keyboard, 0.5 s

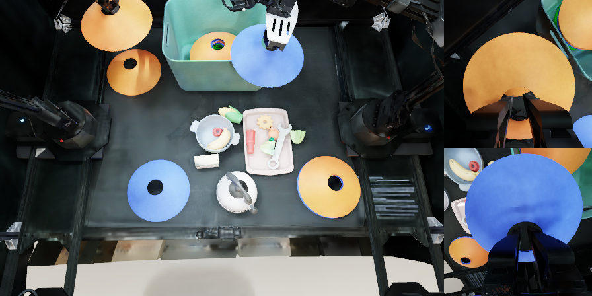R 123 543 437, -12 99 3, 20 0 98, 7. L -279 541 547, 6 99 10, 81 1 -58, 11. Camera 814, 1 95 31, 100 -1 0

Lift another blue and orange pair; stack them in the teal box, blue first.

R> a42 w60 e7 z38 L> z33
